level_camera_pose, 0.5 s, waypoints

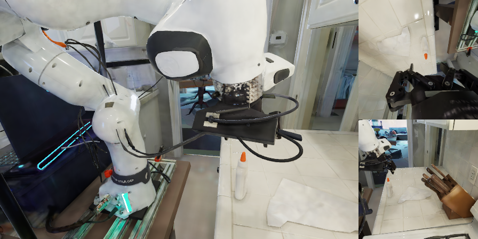R 151 225 388, 27 88 40, -85 2 53, 88. Camera 417, -3 37 93, 100 7 0
R538556347527588540415502553088

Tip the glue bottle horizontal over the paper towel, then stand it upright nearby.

R535557346523590537415500553088
